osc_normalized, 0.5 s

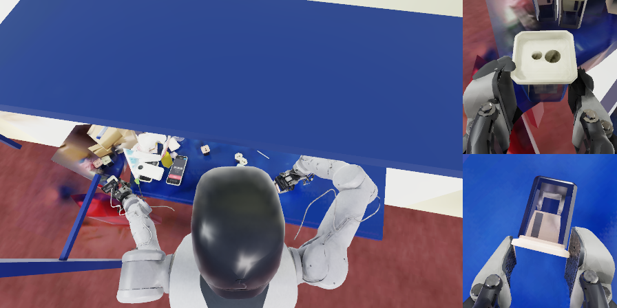R 345 -252 38, -34 60 -73, 89 45 -5, 45. L 423 595 29, 70 67 -26, 69 -73 -4, 43. Camera 26 -4 1217, 41 -1 -91, -5 -100 -1

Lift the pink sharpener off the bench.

[0.020, 0.079, 0.317, -0.079, -0.006, -0.168, 0.37, 0.181, 0.400, -0.084, -0.084, 0.089, 0.001, 0.39]
